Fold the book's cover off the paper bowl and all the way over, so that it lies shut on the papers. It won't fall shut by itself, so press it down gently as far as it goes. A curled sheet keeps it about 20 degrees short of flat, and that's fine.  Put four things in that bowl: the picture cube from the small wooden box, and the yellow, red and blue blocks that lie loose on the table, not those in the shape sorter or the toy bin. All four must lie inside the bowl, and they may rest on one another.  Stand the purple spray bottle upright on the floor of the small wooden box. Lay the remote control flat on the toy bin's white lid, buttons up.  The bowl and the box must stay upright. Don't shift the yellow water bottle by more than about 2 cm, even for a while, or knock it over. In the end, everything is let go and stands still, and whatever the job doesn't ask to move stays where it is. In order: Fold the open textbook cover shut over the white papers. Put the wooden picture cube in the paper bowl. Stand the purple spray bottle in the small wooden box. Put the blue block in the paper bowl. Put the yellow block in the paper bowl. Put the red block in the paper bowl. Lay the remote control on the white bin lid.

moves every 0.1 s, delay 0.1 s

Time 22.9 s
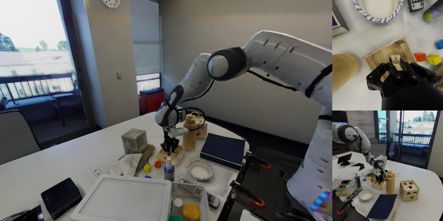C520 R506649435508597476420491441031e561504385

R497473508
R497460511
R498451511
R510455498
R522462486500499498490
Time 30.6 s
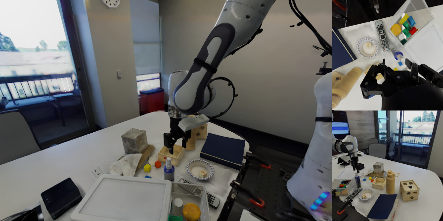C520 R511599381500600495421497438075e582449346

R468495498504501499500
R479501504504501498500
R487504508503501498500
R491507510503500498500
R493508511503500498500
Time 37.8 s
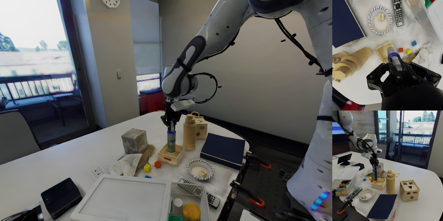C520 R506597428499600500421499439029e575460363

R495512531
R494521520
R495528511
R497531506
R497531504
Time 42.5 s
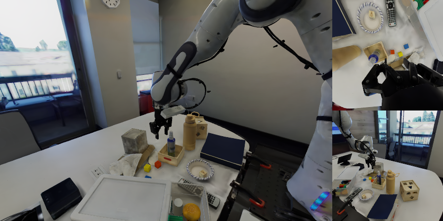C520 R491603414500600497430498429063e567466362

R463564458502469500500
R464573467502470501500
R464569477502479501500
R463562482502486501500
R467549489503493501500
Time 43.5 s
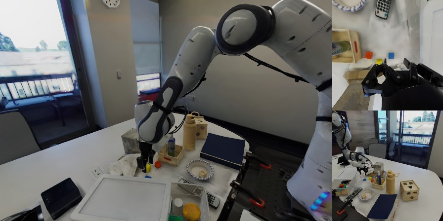C520 R475632390501600496462497407065e553484361

R492509507
R493509506
R495509506
R496507504
R498504502
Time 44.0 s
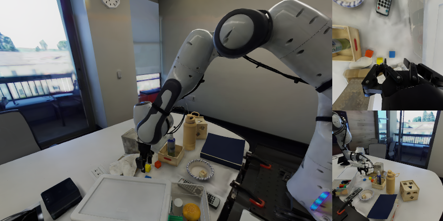C520 R474633391500600498463498407065e551486361

hold
hold
R501498500
R502498500
R502498499
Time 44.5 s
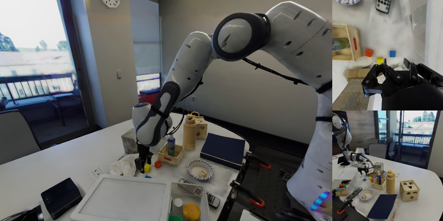C520 R473634392501600499462500407065e550488360

R502498499
R502498499
R502498499
R502498499
R502498499
R502498499
R502498499
R501498499
R501498499
R501498499
R501499499
hold
R502500499
R502500499
R496513501
R490527504
R489539504
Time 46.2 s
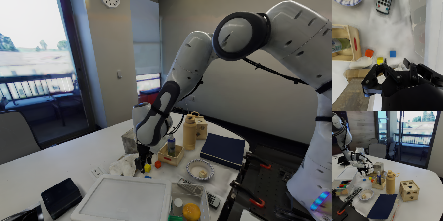C520 R473634392501600499462500407065e551488360

R488550505
R487551505
R486548505
R485540506501500504500
R485534506501500504500
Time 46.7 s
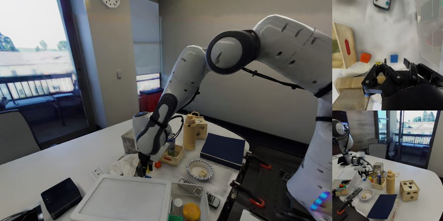C520 R474646391504600498462499407065e547497362

R489525504501500504492
R494518502501500504492
R494513502501500504495
R494510502500500503500
R494509502
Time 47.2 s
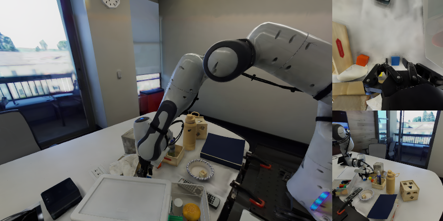C520 R474652391503600498462499407057e546502362

R494509502
R494509502
R494509502
R493508502500499503462
R494507502501499502462
R495504502501499502460
R496502501500499501460
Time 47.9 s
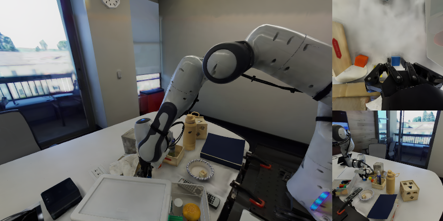C520 R473654391501600498462499408041e546503363

R497500501500499500465
R499501500500499500471
R501501500500499500471
R502501499500500499471
hold
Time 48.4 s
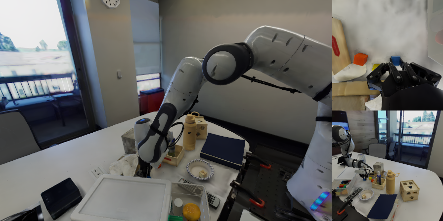C520 R472654392500600499463499407030e546504363

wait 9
R502487500
R503473500
R515466502
R527461504
R552460506500498500490
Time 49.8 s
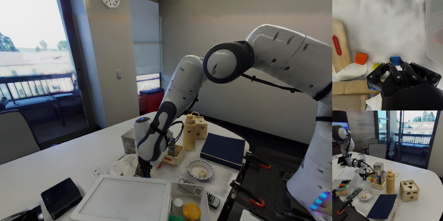C520 R473652392501600498463499407030e547502363

R572460508500496501490
R587461510500490502490
R596461509500485502490
R596465509500481503490
R593468508500479503490
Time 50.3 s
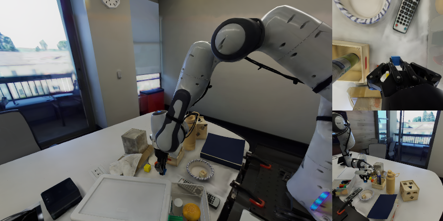C520 R497646398503600499471500404030e555488368

R585474506500481504490
R578478504500483504490
R566481502500489504490
R556483502500493504490
R540485502501495504490
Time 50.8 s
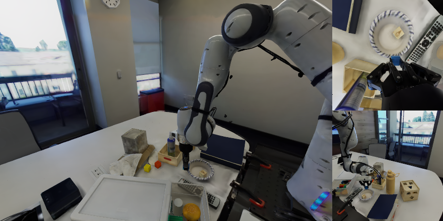C520 R528644403504600498489498401030e567479377

R529487503501497504490
R514495504501497504490
R503502506502498504490
R498508506502498504490
R496515505502498504490
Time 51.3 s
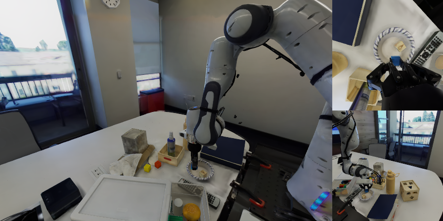C520 R538645404504600497491497400030e570478381

R497517506502498504490
R497518507502498504490
R497515508502498504490
R496512508503498504490
R498506506503498504490
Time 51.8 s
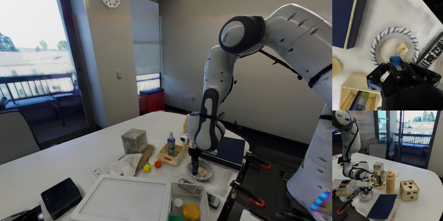C520 R539652403504600496491497400030e568484383

R500501503503498503490
R499498503503498503490
R499498503502498503490
R499498503502498503490
R499498503502498503490
R499498503502498503514
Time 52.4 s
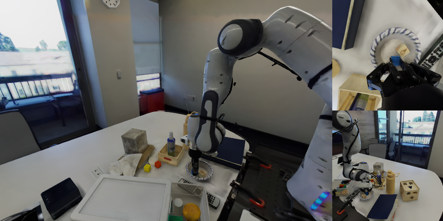C520 R539653403503600497491497400030e568486384

R499498503502498503511
R499498503502499503511
R500498502
R501497501
R501497501
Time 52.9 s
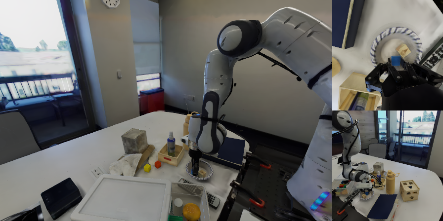C520 R538654404501600498492498400041e568486384

R501497500
R500497500
R500497499
R500497499
R500497499
R500497499
R500497500
R500497500
R499497499
R499498499
R499499499
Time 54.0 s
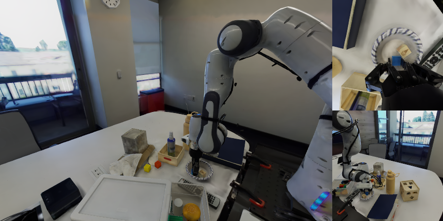C520 R539653404500600499492499400041e568485384

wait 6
R501485500
R500471499
R492462500
R485458500
R465462501500502499508
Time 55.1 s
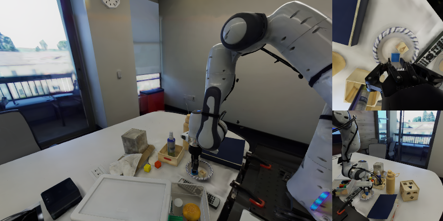C520 R537647404499600499492499400041e570481382

R448468502500505499508
R429475503500509499512
R414480504501513498506
R405484505501516499511
R401488504501517499507
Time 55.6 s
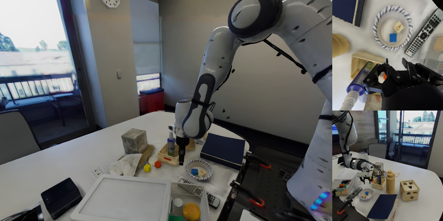C520 R516634405499600499486499401056e569474375

R402495508501517499507
R405504512501517499500
R416512515501515499500
R425518515501513499500
R440522512501509499500
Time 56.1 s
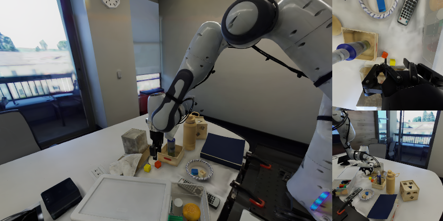C520 R484627407498600501469500405064e560480369

R451524509501507499500
R466522505500505499500
R478518502500504499500
R485515500500503499500
R489512498
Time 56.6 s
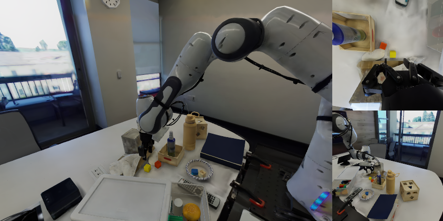C520 R472630410498600502465501407064e554489368

R490510497
R491510496
R492509496
R494507497
R497504500
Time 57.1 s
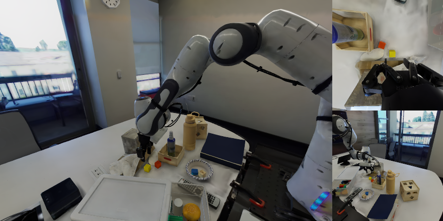C520 R470632409499600501463501407064e552492368

R499501502
R501498503
R502498502
R502498500
R502498498
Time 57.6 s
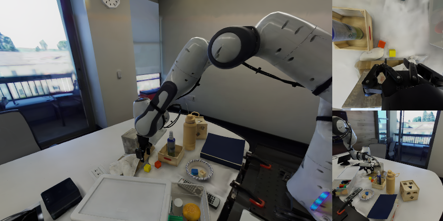C520 R469633410499600502462502407064e551493367

R502498498
R502498498
R502498498
R502498498
R502498498
R502498498
R502498498
R502498498
R502498498
R501498499
R501499499
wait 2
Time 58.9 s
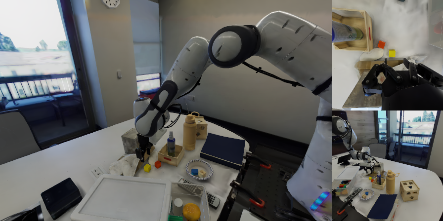C520 R469633409499600502462501407064e551493367

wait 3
R496514503
R493527505
R493540505
R492550506
R490550507
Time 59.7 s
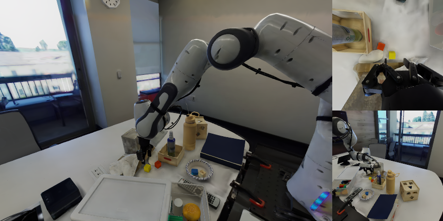C520 R471637408501600501462501407064e551495367

R488547508
R486539509501499503500
R486533509502499503500
R489523507502499503494
R494516504502500503494
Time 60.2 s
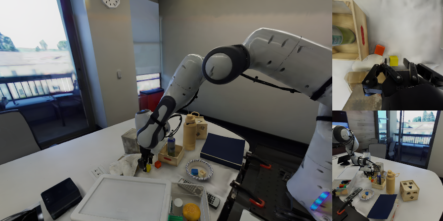C520 R472649408502600500462501407063e549505369

R494512504502499503495
R494509504
R494508504
R495509504
R495509503
R495509503
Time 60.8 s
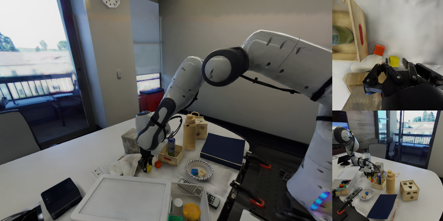C520 R471651408501600500462501407057e548506369

R496508503501500501464
R496506503501500501464
R496503503501500501460
R496501503500500500460
R497500502500500500466
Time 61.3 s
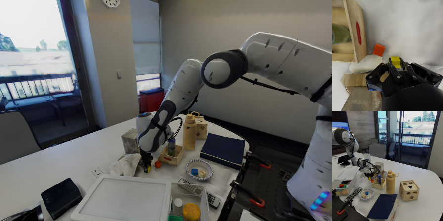C520 R471653409499600501462501407033e548508369

R499500502500500500470
R500500500500500499470
R501500500500500499470
hold
R502500499
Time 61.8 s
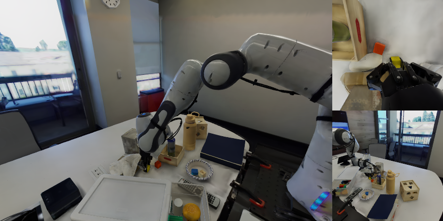C520 R470653409498600502462501407031e548509369

R502500499
R502500499
R502500499
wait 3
R502486499
R502473499
R514467498500495500490
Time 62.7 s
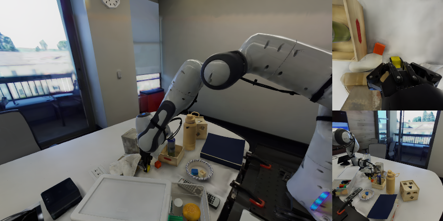C520 R470652409499600501462501407031e548508369

R527463496500490499490
R552465492500480499490
R570467490499471500490
R580469487499463501490
R583469485499458502490
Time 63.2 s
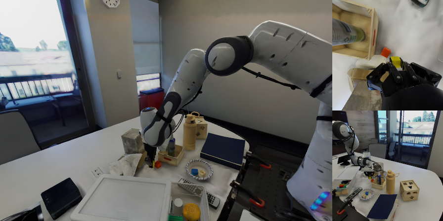C520 R480645410501600502483502402031e553497371

R580468484499456502490
R576467483498454503490
R574469486498454503490
R573472490499454503490
R575478494499455503490
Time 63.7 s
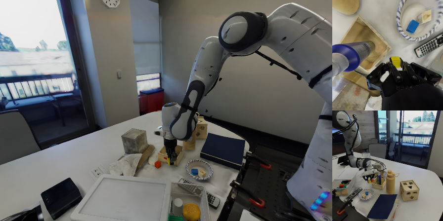C520 R505641410502600500533500406031e565484380

R575483494499456504490
R573487493499462504490
R571490493499467504490
R561491491500478504490
R552491492500487504490
